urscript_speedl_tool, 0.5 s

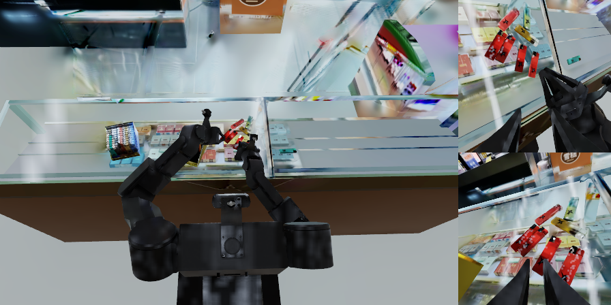R 70 1095 669, -25 40 88, 94 33 12, 15. L -27 1004 638, 58 74 33, 81 -53 -25, 33. Camera 1181, 1 87 49, 100 -1 0

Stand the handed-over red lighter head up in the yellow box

speedl(in_tool([-0.020, 0.035, 0.002, -0.67, -0.23, 0.07]), a=5) # right
rq_move(212) # right
speedl(in_tool([-0.002, -0.002, 0.002, 0.00, 0.00, 0.01]), a=5) # left
rq_move(168) # left
